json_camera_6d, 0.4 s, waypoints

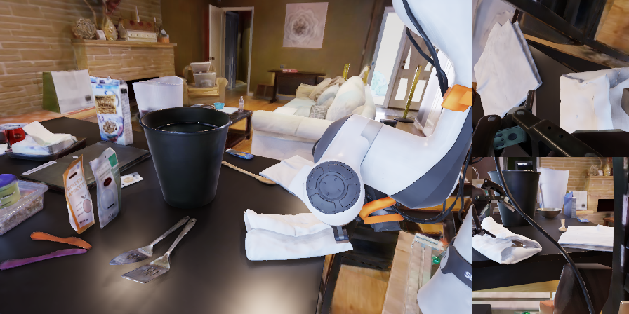R 252 137 639, 36 28 89, 10 94 -33, 89. Camera 481, 3 -91 -41
{"arm": {"position": [0.252, 0.137, 0.639], "rotation": [0.926, -0.210, -0.314, 0.100, 0.938, -0.332], "gripper": 0.089}}

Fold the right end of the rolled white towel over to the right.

{"arm": {"position": [0.266, 0.146, 0.668], "rotation": [0.925, -0.211, -0.316, 0.098, 0.937, -0.336], "gripper": 0.089}}
